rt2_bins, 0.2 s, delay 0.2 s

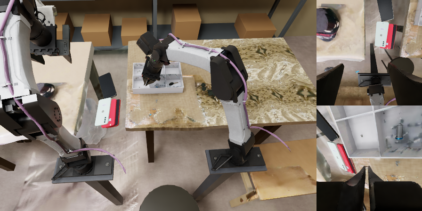R 344 51 87, 33 25 -91, -20 -92 -33, 5. L 278 348 304, 47 2 -88, 2 -100 -1, 87. Camera -240 40 777, 55 -4 -83, -6 -100 1

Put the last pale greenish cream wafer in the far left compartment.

0 151 132 129 135 115 133 255 128 128 128 128 128 128 0
